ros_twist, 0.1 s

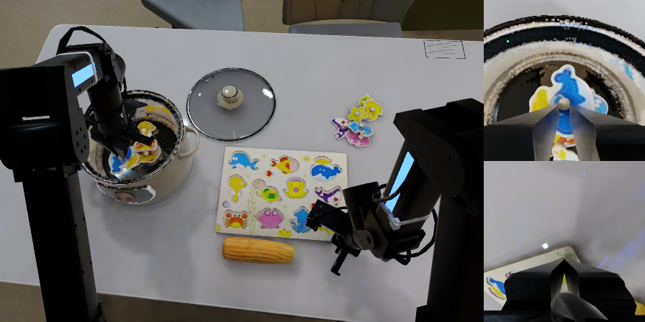R 239 -175 23, 29 10 -95, -81 55 -19, 0. L 404 306 116, -22 11 -97, 38 92 1, 10. Camera -1 0 850, 46 5 -89, -1 -100 -6

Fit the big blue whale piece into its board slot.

right_twist: {linear: {x: -0.032, y: -0.009, z: -0.015}, angular: {x: -0.05, y: 0.13, z: 0.00}}
right_gripper: {position: 0.000}
left_twist: {linear: {x: -0.007, y: -0.009, z: 0.105}, angular: {x: -0.01, y: -0.05, z: 0.18}}
left_gripper: {position: 0.000}
